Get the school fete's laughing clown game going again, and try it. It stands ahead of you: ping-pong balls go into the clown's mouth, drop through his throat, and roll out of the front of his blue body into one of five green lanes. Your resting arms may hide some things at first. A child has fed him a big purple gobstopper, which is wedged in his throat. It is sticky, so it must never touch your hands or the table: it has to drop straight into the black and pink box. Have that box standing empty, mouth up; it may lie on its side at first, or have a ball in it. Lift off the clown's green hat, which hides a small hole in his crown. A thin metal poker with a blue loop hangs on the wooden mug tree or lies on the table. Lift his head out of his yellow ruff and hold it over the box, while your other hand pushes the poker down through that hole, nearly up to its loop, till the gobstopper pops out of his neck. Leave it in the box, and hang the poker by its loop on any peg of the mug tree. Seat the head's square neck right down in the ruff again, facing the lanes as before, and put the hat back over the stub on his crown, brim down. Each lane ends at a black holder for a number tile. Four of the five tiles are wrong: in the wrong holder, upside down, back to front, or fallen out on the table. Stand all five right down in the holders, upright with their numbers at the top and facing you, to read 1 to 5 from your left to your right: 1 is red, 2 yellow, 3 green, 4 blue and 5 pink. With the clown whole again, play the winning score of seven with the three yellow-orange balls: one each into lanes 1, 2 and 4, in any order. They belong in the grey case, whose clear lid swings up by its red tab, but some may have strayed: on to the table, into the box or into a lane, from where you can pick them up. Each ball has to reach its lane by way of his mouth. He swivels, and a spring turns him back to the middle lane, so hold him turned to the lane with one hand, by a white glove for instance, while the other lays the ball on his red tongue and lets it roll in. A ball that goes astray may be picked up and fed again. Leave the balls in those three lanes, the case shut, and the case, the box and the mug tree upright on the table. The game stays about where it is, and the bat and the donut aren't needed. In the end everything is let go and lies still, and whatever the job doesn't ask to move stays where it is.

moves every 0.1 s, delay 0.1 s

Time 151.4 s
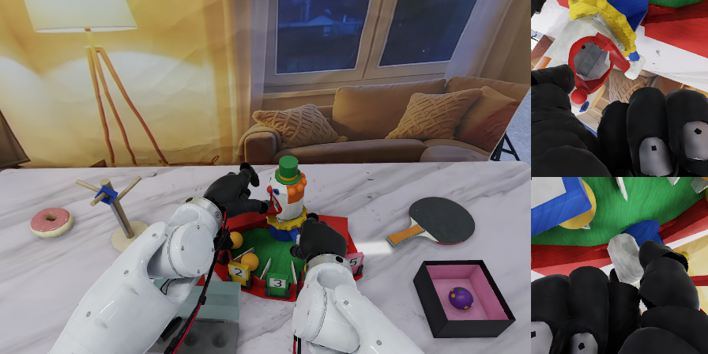C544 R516654356455577546429500430027e566620240 L488634369582551526467504594048e418614254

L443510462486517508500
L445515459484520509500
L445518459483520509500
L446517461484520509500
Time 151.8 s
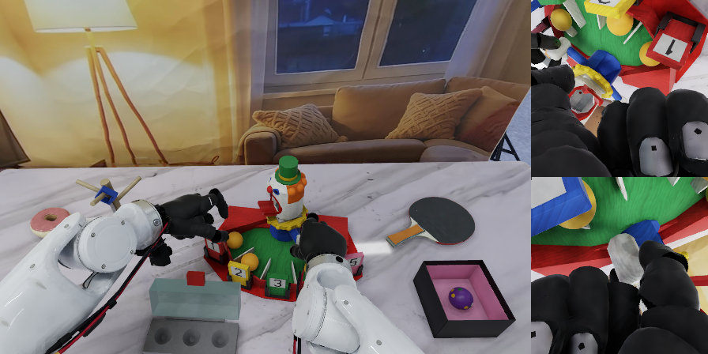C544 R516654356455577546429500430027e566620240 L468640351578562489494525597048e401607250

L456513471488515507500
L466510479491511505500
L482505489495505503500
L492501499
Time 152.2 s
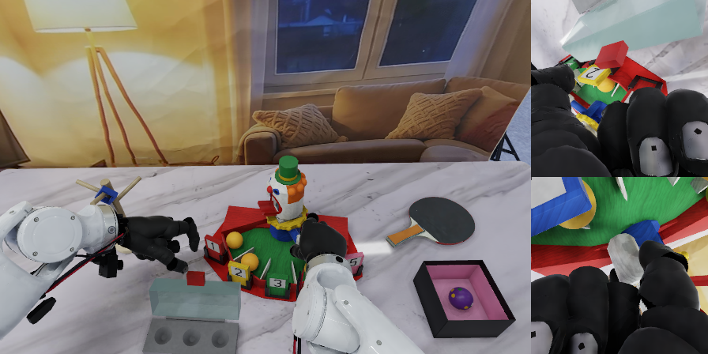C544 R516654356455577546429500430027e566620240 L454645341570564467508538592048e393601250

hold
hold
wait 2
R507500504500494500500
R513500507500489500500
